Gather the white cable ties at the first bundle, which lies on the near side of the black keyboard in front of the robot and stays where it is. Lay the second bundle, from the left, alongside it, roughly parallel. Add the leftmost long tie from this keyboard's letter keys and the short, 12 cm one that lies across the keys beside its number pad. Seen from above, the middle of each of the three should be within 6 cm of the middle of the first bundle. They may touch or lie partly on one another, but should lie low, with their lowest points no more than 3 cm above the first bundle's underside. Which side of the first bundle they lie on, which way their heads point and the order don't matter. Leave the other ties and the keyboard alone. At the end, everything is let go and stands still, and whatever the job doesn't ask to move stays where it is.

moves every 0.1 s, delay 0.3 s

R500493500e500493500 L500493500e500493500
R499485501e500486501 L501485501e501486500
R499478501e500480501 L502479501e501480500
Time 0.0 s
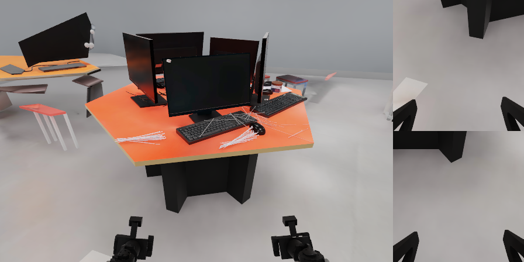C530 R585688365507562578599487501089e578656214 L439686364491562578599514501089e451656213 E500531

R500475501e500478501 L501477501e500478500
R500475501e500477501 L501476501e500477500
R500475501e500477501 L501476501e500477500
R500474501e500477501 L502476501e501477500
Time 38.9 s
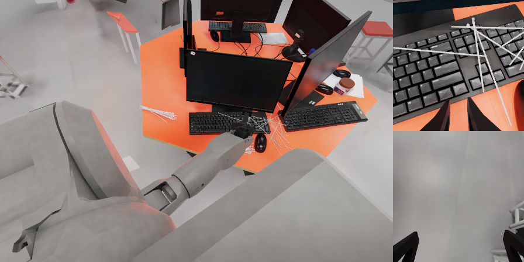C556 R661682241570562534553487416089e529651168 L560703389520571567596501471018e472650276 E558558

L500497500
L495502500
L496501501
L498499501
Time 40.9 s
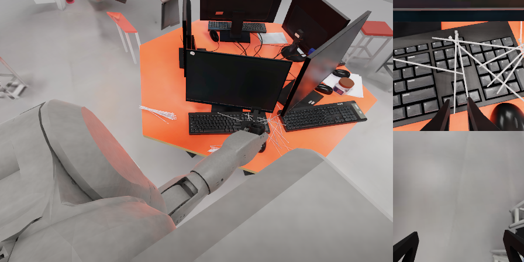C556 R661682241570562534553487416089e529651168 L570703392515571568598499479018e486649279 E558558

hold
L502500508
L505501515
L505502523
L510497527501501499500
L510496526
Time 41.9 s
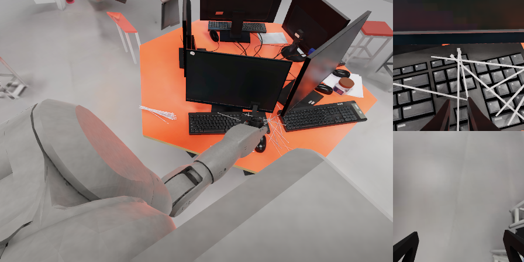C556 R661682241570562534553487416089e529651168 L571706402514571569598501479018e490646287 E558558

L505501511
L504499507
L503497503
L503497501
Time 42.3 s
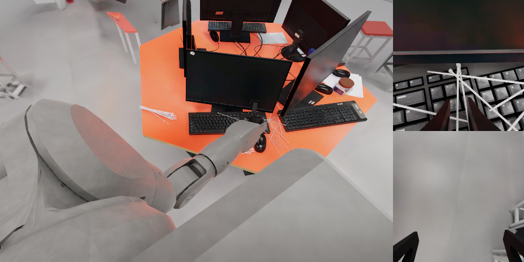C556 R661682241570562534553487416089e529651168 L572707408514572568598501479018e492645292 E558558

L502498500
L502498500
L502498500
L502498500
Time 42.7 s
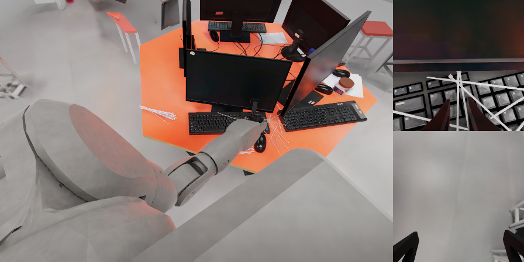C556 R661682241570562534553487416089e529651168 L572707409514571569598501479018e493644294 E558558

L502498500
L502498500
L502497500
L501497500
L501498500
hold
L501498499
L501498499
L501498500
hold
L501498499
L501498499
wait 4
L499501499
L498503498
L499503499
L499504499
L499504500
L500503500
L500503500
L500503500
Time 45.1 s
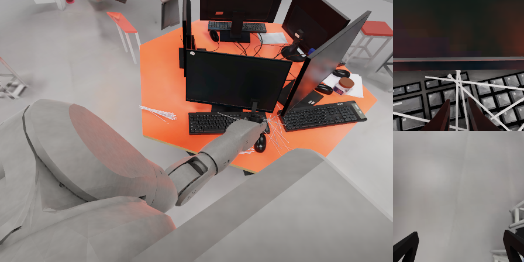C556 R661682241570562534553487416089e529651168 L572709409515571569598500479018e493644294 E558558

hold
hold
hold
hold
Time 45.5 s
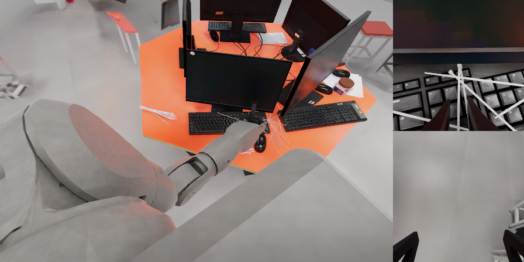C556 R661682241570562534553487416089e529651168 L572711409514571568598500479018e493644294 E558558

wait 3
L500499500500501500495
L500499500500501500495
L499499500499500500491
L499498499499499500493
L499498499500500500495
L500498500500500500495
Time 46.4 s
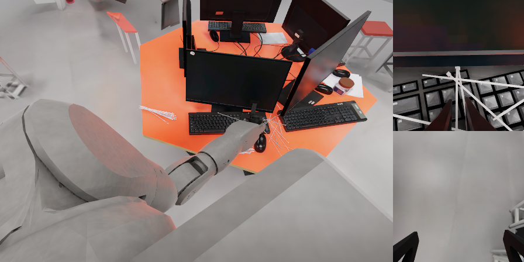C556 R661682241570562534553487416089e529651168 L573711409515571568598500478012e493644294 E558558

L499498500
L500497500
L500498499
L499498499
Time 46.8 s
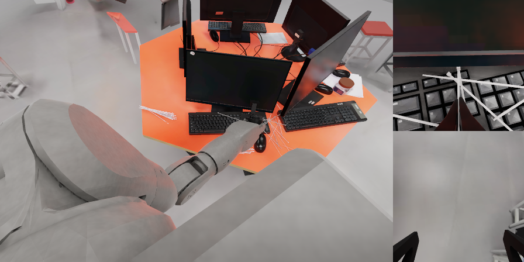C556 R661682241570562534553487416089e529651168 L573710409515571569598500478001e493644294 E558558

L499498499500500500505
hold
L500497500
L501497500
L500498500
L500498500
hold
hold
hold
L500498500
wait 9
L499492497
L499485494500502500500
L498482488499511501500
L496486482498518502500
L487488478499524503500
L479488478499526504500
L470492480499528505500
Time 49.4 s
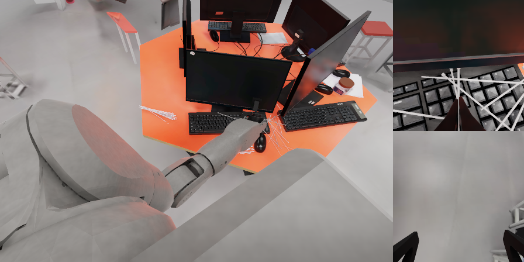C556 R661682240570562534553487416089e529651168 L575704406523572566595499469001e488645293 E558558

L467497482499528505500
L465499480499530504500e422480540
L463500478499533505500e421470547
L460501474498537505500e421461553
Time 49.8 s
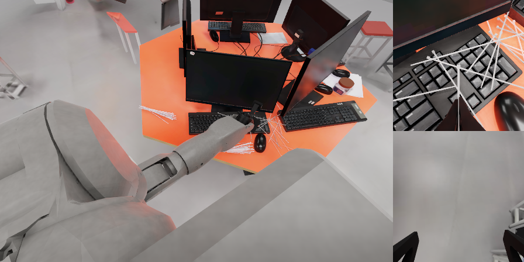C556 R661682241570562534553487416089e529651168 L570700396542574552577500437001e465646297 E558558

L456501471498540505500e422451559
L456503470498542506500e430446561
L455506469498544506500e439443561
L459513469498538506500e452452549
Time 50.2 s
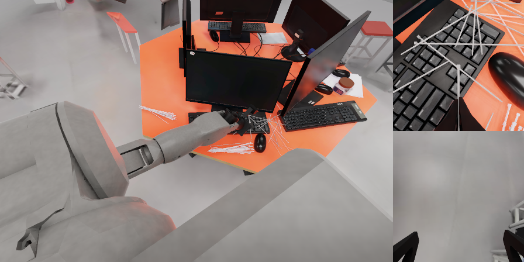C556 R661682241570562534553487416089e529651168 L563700389554576536555501416001e446640308 E558558

L461520471498532506500e463461536
L468524477499521505500e477475521
L479523489500509504500e490490506
L493513497
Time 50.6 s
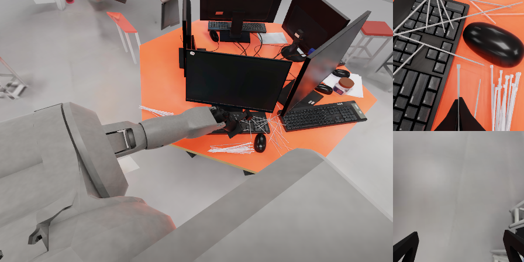C556 R661682241570562534553487416089e529651168 L556702381561578514523500403001e432631320 E558558

L500504496
L502498499
L501497501
L501498501
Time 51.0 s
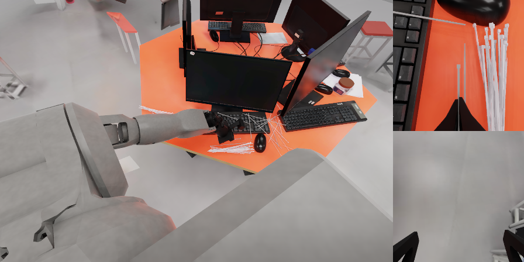C556 R661682241570562534553487416089e529651168 L548710376558581506510500401001e427626324 E558558

L501498500
L501498501
L501498501
L501498501
L500497501
L500498501
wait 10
L500498500
L500498500
hold
hold
L500501500
L500505500
L500503500
L500505499
L501506499
L501505499
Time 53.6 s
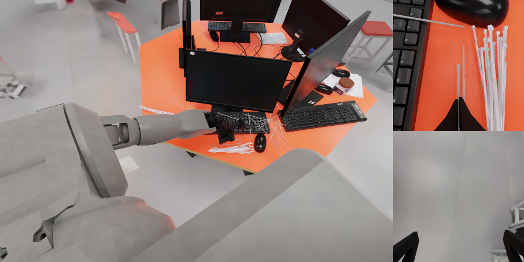C556 R661682241570562534553487416089e529651168 L549711376559581506510500401001e428626324 E558558

L501504499
L501504499
L501504499
L501505499
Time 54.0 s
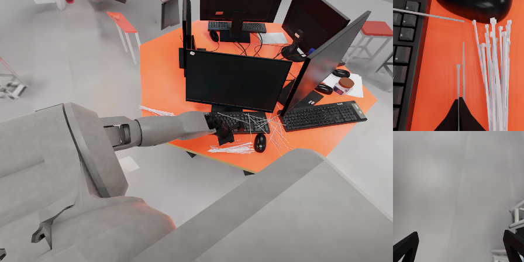C556 R661682241570562534553487416089e529651168 L549713376559581506510500401001e429627323 E558558

L501505499
L501503500
L501504499
L501506499
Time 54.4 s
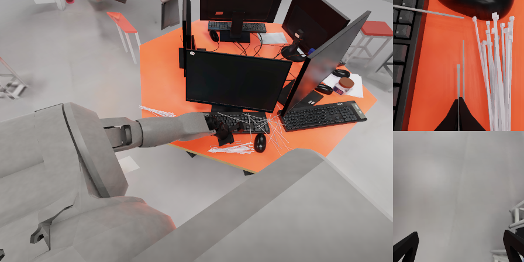C556 R661682241570562534553487416089e529651168 L549715376559581506510500401001e430628323 E558558

L501504499
hold
L500500500
hold
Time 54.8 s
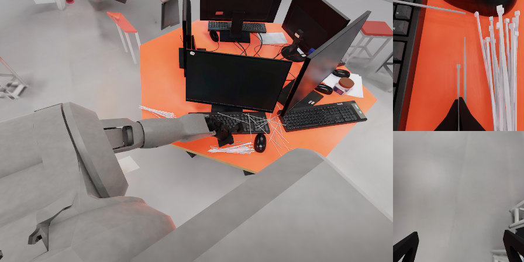C556 R661682241570562534553487416089e529651168 L549717376559581506510500401001e430629323 E558558

L499499500
hold
hold
L500499500500500500514
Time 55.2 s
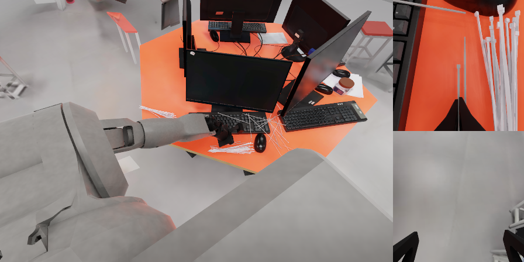C556 R661682241570562534553487416089e529651168 L549717376559580506510500400001e431629323 E558558

L500499500500500500510
L500499500500500500506
hold
hold
hold
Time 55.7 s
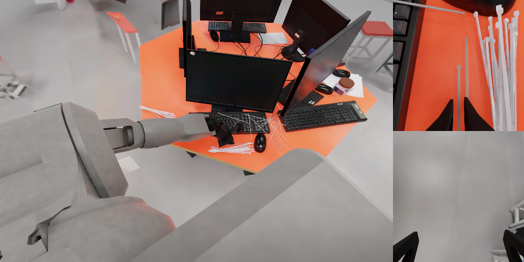C556 R661682241570562534553487416089e529651168 L549717376559580505510500400011e431629323 E558558

L499491500
L499482500
L496467499500502500500
L489458502501504501500
L469461511501507502500
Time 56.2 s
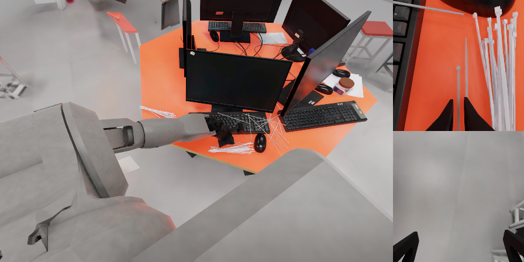C556 R661682241570562534553487416089e529651168 L549716375559580505509500400011e430628323 E558558

L454467519501508503500
L437483529501508504500
L431493532501509504500
L429499531501509505500
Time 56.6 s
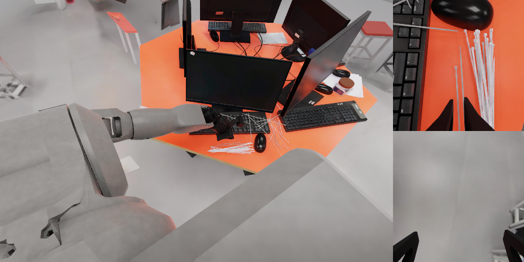C556 R661682240570562534553487416089e529651168 L544702376559580501502500400011e421620328 E558558

L429499532501508505500
L431497532500508504500
L431497534501508503500e483468508
L431498533501508504500e487473506
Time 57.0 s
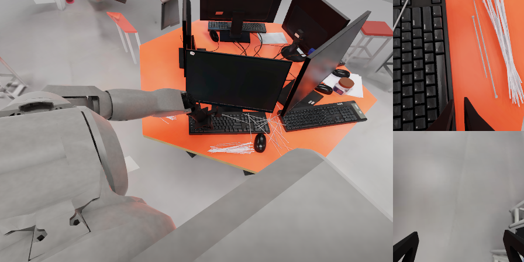C556 R661682241570562534553487416089e529651168 L519699388556583495490501401011e409603335 E558558

L431499531501507504500
L431500529500508504500
L432498531500508504500
L433498535501507504500
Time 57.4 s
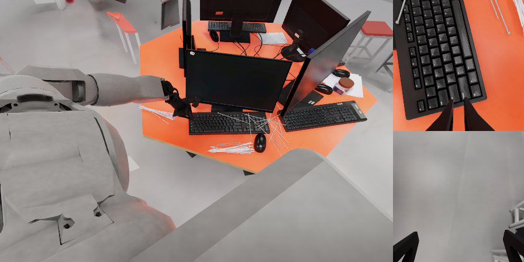C556 R661682241570562534553487416089e529651168 L494697401553584490479501402011e403592339 E558558

L437496536502507502500
L439500534501504501500
L442503532
L455504527
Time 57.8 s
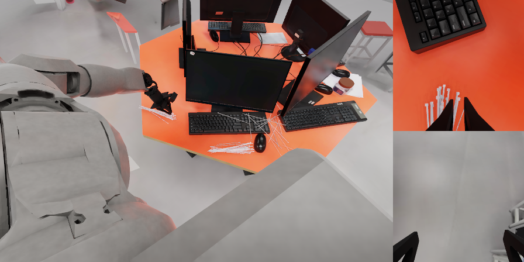C556 R661682241570562534553487416089e529651168 L466698411548586483467500406011e402587341 E558558

L466504522
L480502515
L489500512
L497498506
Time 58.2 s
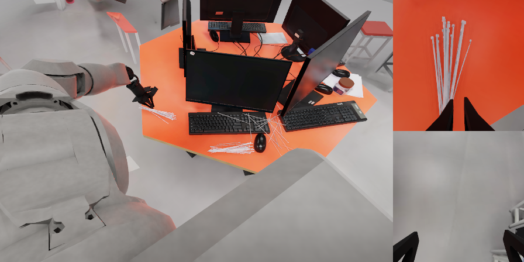C556 R661682241570562534553487416089e529651168 L443700422545587482465499407011e407592342 E558558

L501498504
L504497501
L502498501
L501498500
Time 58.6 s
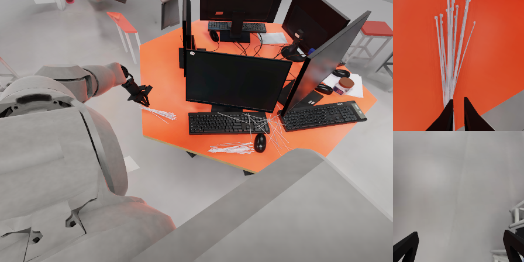C556 R661682241570562534553487416089e529651168 L438701426546587483465500406011e411596343 E558558

L502498500
L502498500
L502497501
L502497501
L501498500
L501498500
L501497501
L502497501
L502497501
L501498500
L501498501
L502497501
L502497501
L501498500
L501498500
L501498500
L502497501
L501497501
L501498501
L501498501
L505503503501502500537
L508509504501504500537
L513512506501504499523
L516513506500503498505
L512515506
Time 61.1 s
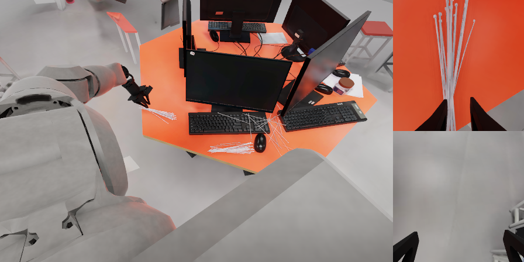C556 R661682241570562534553487416089e529651168 L438702426545587482463500407034e413597343 E558558

L509517505e546520507
L508518503e554518509
L508519502e542519508
L509513501e530513505
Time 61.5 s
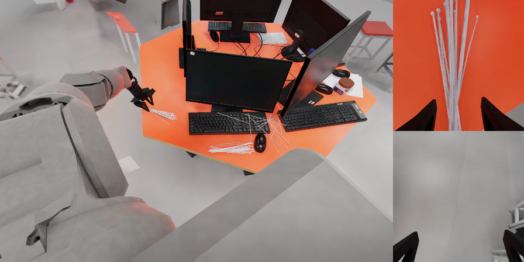C556 R661682241570562534553487416089e529651168 L440708427545587480460500408047e423604345 E558558

L509508501e516508503
L506505500
R500502500 L499503500
L500500502
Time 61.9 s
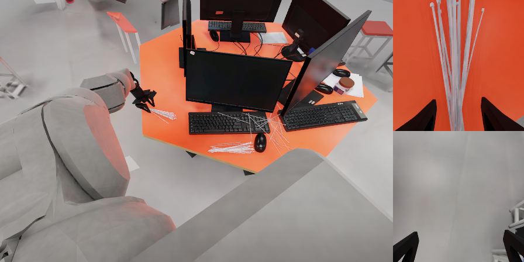C556 R661681241570562534553487416089e529651168 L441712428545587480460500409047e434608347 E558558

L503499502
L502500502
L498500501
L499500502
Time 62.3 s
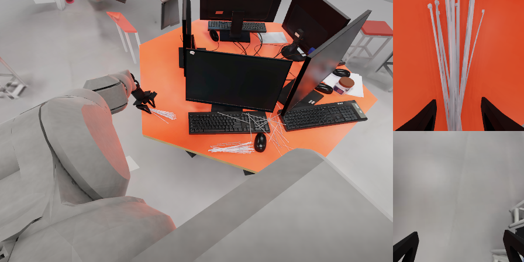C556 R661681241570563534553487416089e529651168 L442712427546587480459500409047e436609347 E558558

L502500501
hold
hold
hold
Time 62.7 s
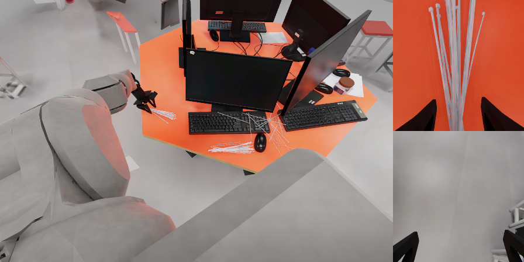C556 R661681241570563534553487416089e529651168 L442712427545587480459501409047e435609347 E558558

L500500502
R500502499
R500502499
hold
R499502500
R499502501
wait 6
L500502500500500500494
L500502500500500500494
L500502500500500500488
L501502500500500500488
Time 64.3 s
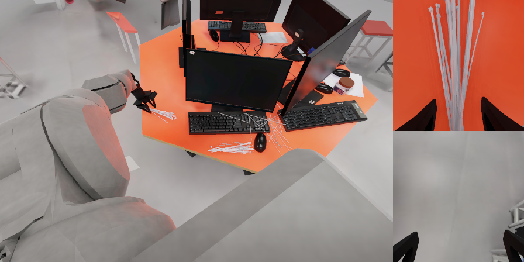C556 R661681240570563534553487416089e529651168 L442712427545587480459501409046e435609347 E558557

L501502500500500500488
L501502500500501500488
L501502499500501500488
L502502500500500500488e497502499
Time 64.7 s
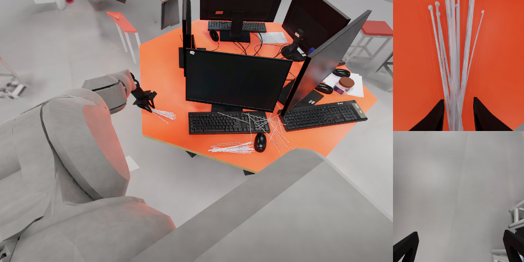C556 R661681240570562534553487416089e529651168 L441712427545587480459500409029e435609347 E558557

L501503498500501500488
L498503499500500501494
L498502499500500501494
L500502500500500500494
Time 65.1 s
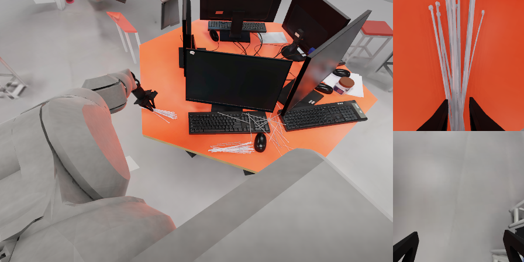C556 R661680241570562534553487416089e529651168 L442712427546587480459501409022e435608347 E558557

L499502500500500500504e503503500
L500502500
L503503499
L502505497
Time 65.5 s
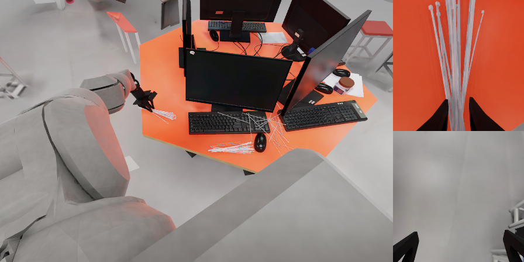C556 R661680241570562534553487416089e529651168 L441712427545587480460500409022e434608347 E558557

L500504497
L500504497
L500504498
L500503499
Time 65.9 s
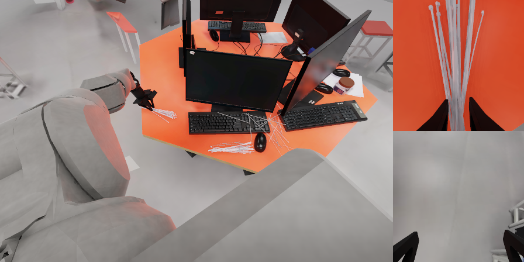C556 R661680241570562534553487416089e529651168 L442711428546587481460501408022e434608347 E558557

L501503500
L502503499
L502503499
L501503498
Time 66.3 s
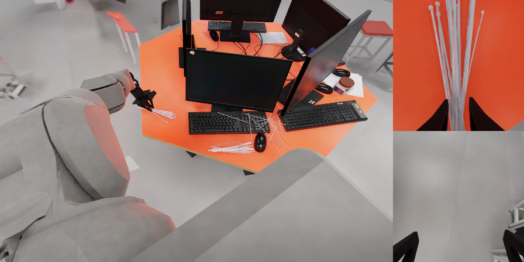C556 R661680241570562534553487416089e529651168 L441712428546587481460501408022e434608347 E558557

L501503498
L499503498
L500503498
L500503499
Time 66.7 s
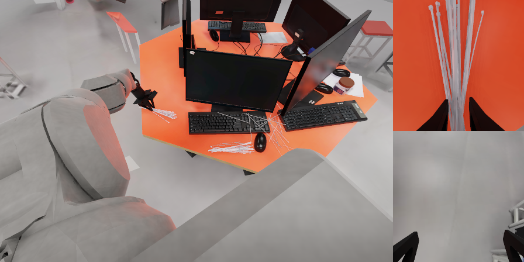C556 R661680241570562534553487416089e529651168 L442712428546587481460501409022e435608347 E558557

L500503499
L500503499
L502502499
L501503499
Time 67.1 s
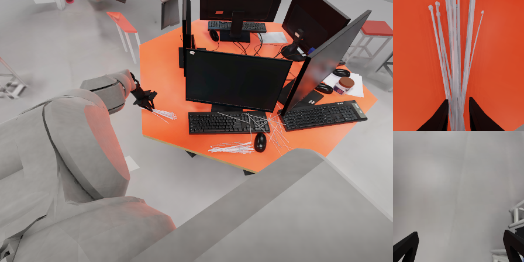C556 R661680241570562534553487416089e529651168 L441712427546587481460501409022e434609346 E558557

L499503499e503502501
L499503500
L502503499
L503502499
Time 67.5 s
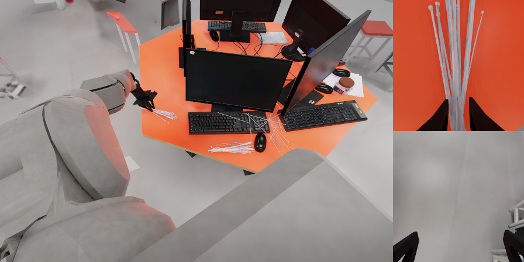C556 R661680241570562534553487416089e529651168 L441712427546587481460501408022e434609346 E558557

L501503499
L499503498
L499502500
L501503499
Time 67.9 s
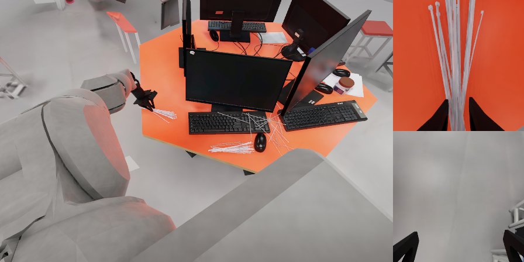C556 R661680240570562534553487416089e529651168 L442712427546587481459501409022e435609347 E558557

L501503499
L500503498
L500503498
L500503498
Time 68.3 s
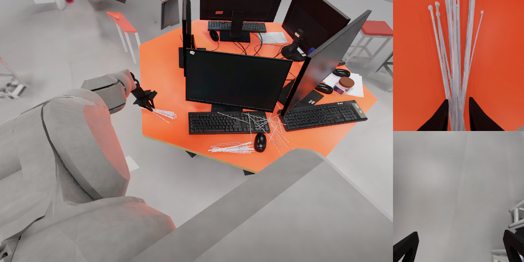C556 R661680240570562534553487416089e529651168 L442712428546587481460501408022e435609347 E558557

L500503499
L500502499
L500502499
L500494498
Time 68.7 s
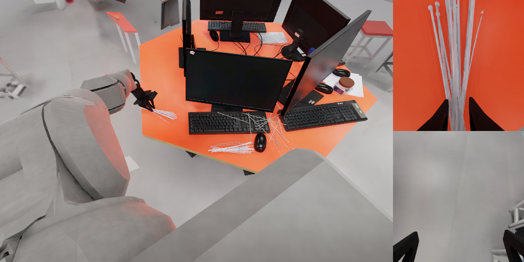C556 R661680241570562534553487416089e529651168 L442712427546587480459501409022e434608346 E558557

L501486498
L504471493e435475487
L505459488e426461487
L513463483e430460487
L521467476499500501500e434459487
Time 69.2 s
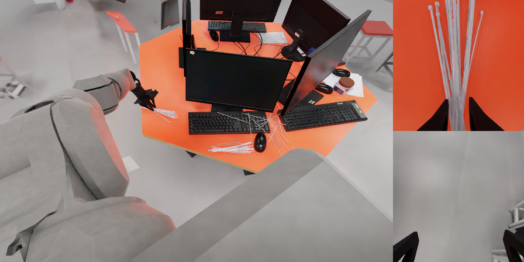C556 R661680241570562534553487416089e529651168 L443709427547586481460501409022e428607345 E558557

L526472472e441461487
L531474466498499501500e444461487
L537476461498498501500e447461487
L533481463e456466489
